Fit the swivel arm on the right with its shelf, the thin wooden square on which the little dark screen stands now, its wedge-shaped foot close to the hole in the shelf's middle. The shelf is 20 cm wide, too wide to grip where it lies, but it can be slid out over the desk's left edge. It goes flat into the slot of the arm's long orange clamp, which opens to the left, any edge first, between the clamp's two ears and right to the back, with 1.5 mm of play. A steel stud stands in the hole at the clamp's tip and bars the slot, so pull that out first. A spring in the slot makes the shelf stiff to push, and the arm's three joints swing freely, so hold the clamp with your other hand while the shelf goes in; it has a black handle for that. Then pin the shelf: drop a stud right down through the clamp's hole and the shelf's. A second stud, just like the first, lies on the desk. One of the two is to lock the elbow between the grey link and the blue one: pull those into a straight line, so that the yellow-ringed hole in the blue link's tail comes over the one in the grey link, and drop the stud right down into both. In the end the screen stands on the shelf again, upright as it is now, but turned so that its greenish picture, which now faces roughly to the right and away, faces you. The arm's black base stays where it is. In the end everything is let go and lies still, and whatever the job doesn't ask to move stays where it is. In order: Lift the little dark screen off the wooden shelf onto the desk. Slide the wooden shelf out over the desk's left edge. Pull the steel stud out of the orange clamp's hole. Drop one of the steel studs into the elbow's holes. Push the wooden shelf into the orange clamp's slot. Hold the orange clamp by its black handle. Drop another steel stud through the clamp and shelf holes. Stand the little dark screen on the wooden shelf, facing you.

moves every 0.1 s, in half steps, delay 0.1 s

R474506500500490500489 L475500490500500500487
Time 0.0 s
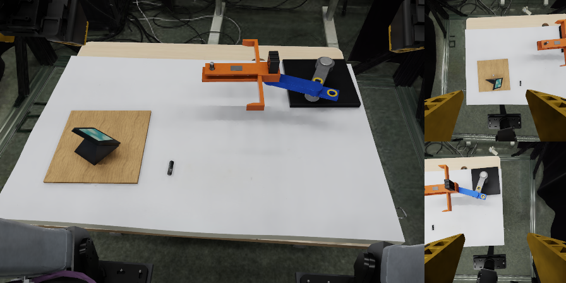C554 R572572336505589545599500489093 L434571346503589546600501491093

R449514502501480502489 L451500480500500500487
R408524503502462503494 L418500463500502500493
R384524502507452503500 L405500450501508497500
R360520501511442505500 L417500447499514496500
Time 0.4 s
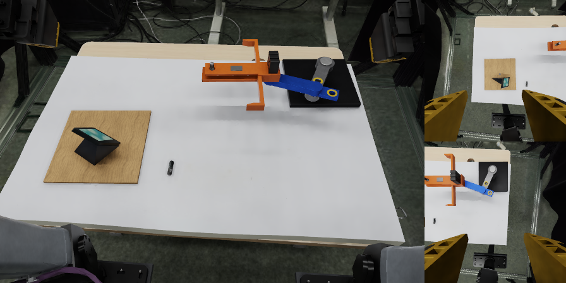C554 R566576337500591542600501498083 L426571344499588547600503497081

R349520503514438507500 L435500449498520494500
R344524507514436510500 L466498467500524493500
R344526510512436511500 L484494479503522493500
R341524513513436513500 L506490491504520492500
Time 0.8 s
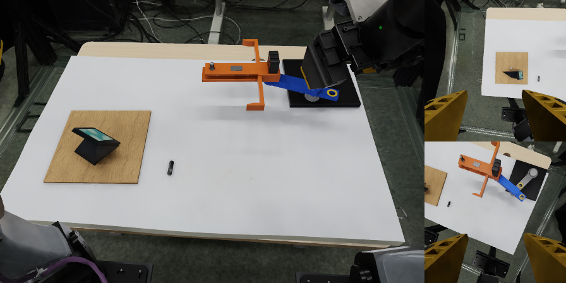C554 R542582336484591539595503532083 L408572336497589545600504500080

R340526514512434511500 L518488495504518492500
R336536517509434511500 L521488498504514492500
R335540518508432512500 L519490497504510492500
R335538515508432512500 L518490498503508493500
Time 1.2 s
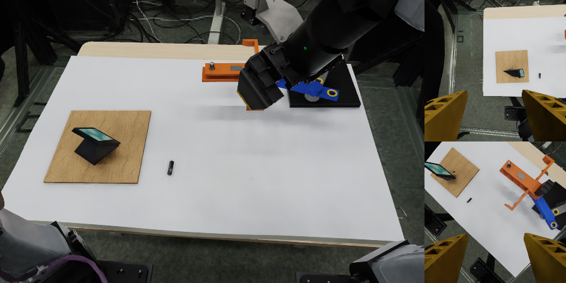C554 R514589336466589532575505566083 L407572335499589545600504494080

R334536513509430513500 L517490496503506493500
R330528514510428515500 L515492497503506493500
R326516516512428518500 L511496498501504494500
R322506517514426522500 L506498498
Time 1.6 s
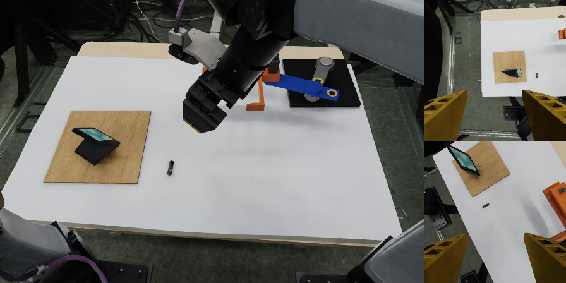C554 R489600336457589516548508587083 L408571335502589546600502492080

R323508511512426521500
R327512506510426519500
R335518503507428517500
R359518497505440516500
